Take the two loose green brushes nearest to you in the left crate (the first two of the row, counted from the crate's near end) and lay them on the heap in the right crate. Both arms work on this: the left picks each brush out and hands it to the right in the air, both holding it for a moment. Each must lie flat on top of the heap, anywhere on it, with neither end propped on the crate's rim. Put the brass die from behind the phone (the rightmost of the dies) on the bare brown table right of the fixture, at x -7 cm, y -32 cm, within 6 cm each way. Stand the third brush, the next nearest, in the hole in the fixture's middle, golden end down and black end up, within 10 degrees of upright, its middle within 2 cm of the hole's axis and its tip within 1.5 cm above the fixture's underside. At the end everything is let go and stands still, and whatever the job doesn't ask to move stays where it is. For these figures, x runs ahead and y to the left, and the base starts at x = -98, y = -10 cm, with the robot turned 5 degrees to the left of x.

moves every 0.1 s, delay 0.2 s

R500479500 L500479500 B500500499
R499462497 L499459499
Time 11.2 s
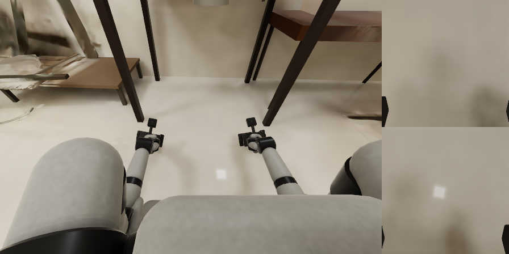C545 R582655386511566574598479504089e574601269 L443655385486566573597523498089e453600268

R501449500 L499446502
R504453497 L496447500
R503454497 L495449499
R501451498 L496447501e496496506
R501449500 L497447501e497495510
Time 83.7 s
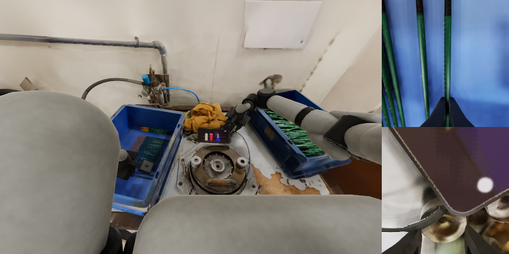C546 R556641378497600503421495561032e590561299 L442641314500600501481501402003e413529254

R504499503 L499489496
R507497508 L500475496498499498497
R508486507 L501459497498499495497
R505473505501500499490 L502451501499499492497
R503457500505500501490 L499445502499499491497
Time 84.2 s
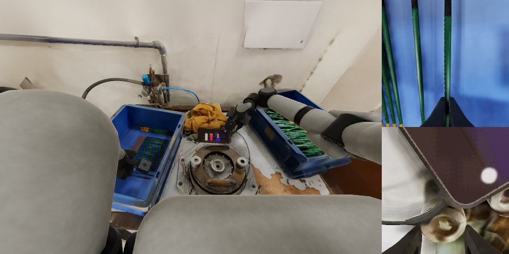C546 R558641379496600502421496562032e591559298 L442634312504600499482500402003e414523251

R501446497510500502490 L499441502500498490497
R505464497507500501490 L500462502500499494497
R508486501 L500485501
R504497502 L504499498
R498497502 L504499498
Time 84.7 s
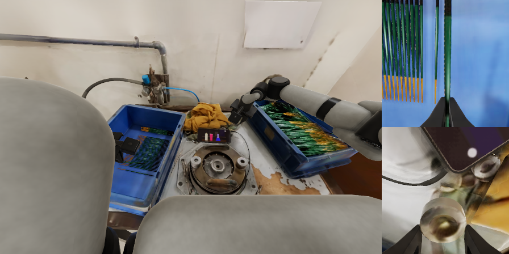C546 R559625377495599510421490561032e599553294 L441614314515599500484503401003e417511242

R498497502 L504499498
R498497502 L504499498
R499497502 L503499499
R499497502 L503499499
R499498501 L502499500
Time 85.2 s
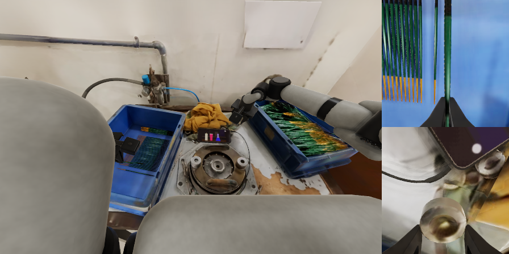C546 R559625377495599510421490561032e599553294 L441614313515599499484502401003e417511243

hold
hold
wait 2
R504497486499506500490 L502492502500499494497
R508494472499513500490 L504484505499498488497
R513495470499512499490 L498483508500497491497
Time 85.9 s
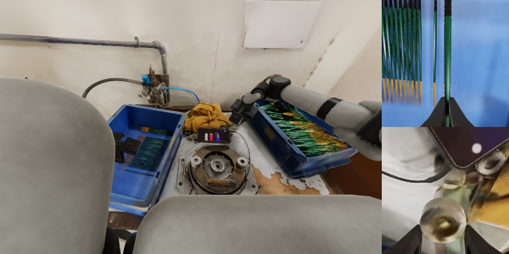C546 R558624374494599510425489565032e603551291 L445613313523597497483501401003e417511242

R520499470499512499490 L501481509500496491497
R518497467499514500490 L510479508499497488497
R514496469499512500490 L507481509500498490497
R514496473499512499490 L514482509500498492497
R514496470499513499490 L524482509500497491497
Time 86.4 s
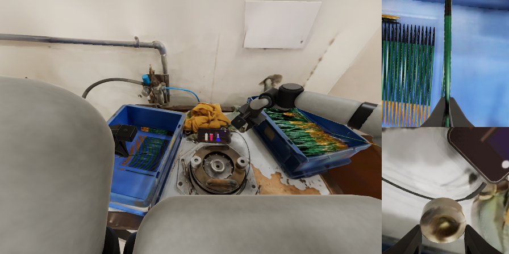C546 R564621360495599510441489580032e612545281 L450604316542591497488502401003e417510242

R513496469499512500490 L527480511501498490497
R514495470499512500490 L529481509500498491497
R516495469499513499490 L531482509500499492497
R515496467499512500490 L532482508500499492497
R516497467499510500490 L531483509500498492497
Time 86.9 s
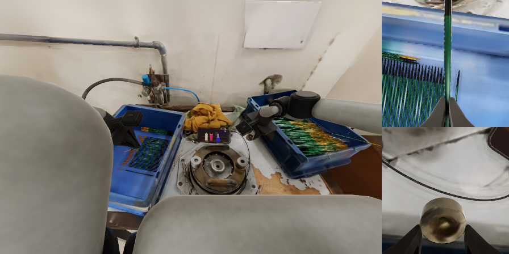C546 R568620346496600509458490590032e618537271 L463597319556583498492502400003e416511244

R518498466499508499490 L531483510500498492497
R518499465498507499490 L533483510501498491497
R519500466499505499490 L534486511501498491497
R520502467499503498490 L533490512501498491497
R519503465 L534491513501498491497
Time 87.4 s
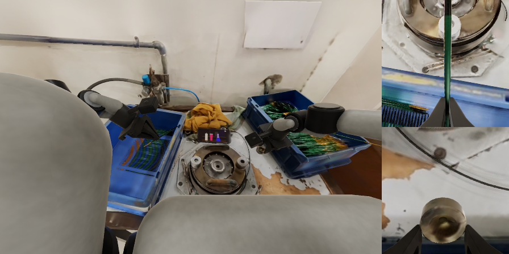C546 R575620330497600508470491595032e621527260 L479590322569573497495501400003e416514248

R518503466 L534494513500498491497
R519503466499501499490 L535498513500498491497
R520504466 L534500514500497491497
R519506466498500498490 L534501515500497491497
R518507466 L533501516500497491497
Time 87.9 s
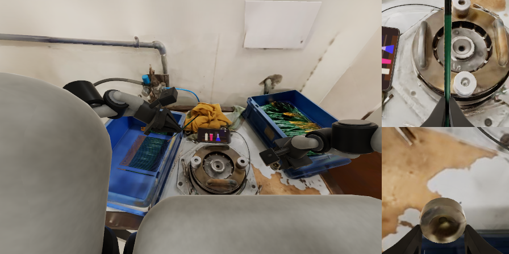C546 R583622313498600507473493596032e620518249 L498587327580560499497501400003e415522257

R517506468 L532502515499497492497
R514510474 L532502515499497492497
R511514480 L533501516500497491497
R509517481498500499490e499504496 L533501515500497491497
R508520485e500509500 L519501510500498495497
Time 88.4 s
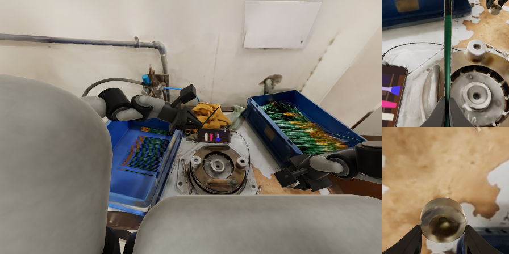C546 R589627300498600506472494596032e618513243 L515588333589546500500500400003e416533267

R505516500 L505501507
R500512510504497500490 L497501506
R499514501 L496500506
R501514498 L496500505
R501511498 L496500505
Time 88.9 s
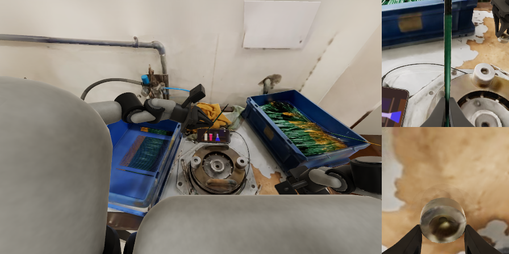C546 R590635297498600504473496596032e617516246 L519587337591541500500500400003e416538274

R500508500 L497500504
R501506500 L498500503
R502504500500500499519
R501501500500500499519
R501500499500499499515
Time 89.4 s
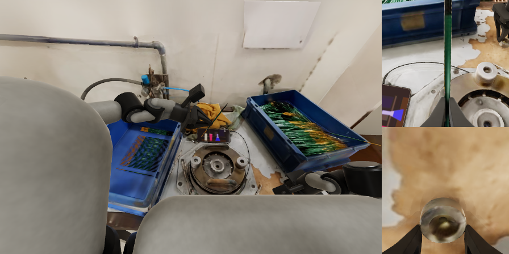C546 R590639296498600503473496596035e618518248 L518587338591542501501500400003e416538274

hold
hold
hold
hold
R498485501500500501500
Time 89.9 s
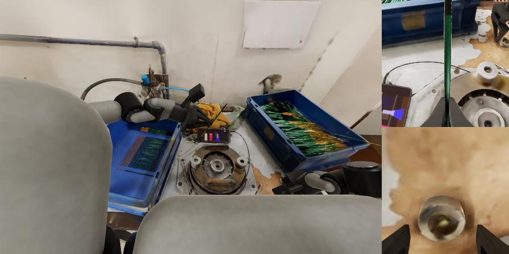C546 R590639297499600504473496596049e617518248 L518587338591542501501500400003e416538274

R494471503500501502500
R493461506
R497473504
R495474507499502504500
R490470509498503507500
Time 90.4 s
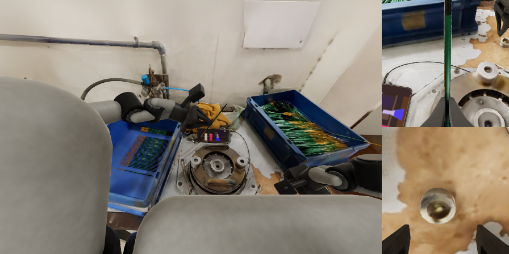C546 R587629298497600504473495596049e616513243 L518587338591542501501500400003e416538274

R490463514500504507500
R491475509500502505500
R490477509499503507500
R485472511498504510500
R485466516499504511500
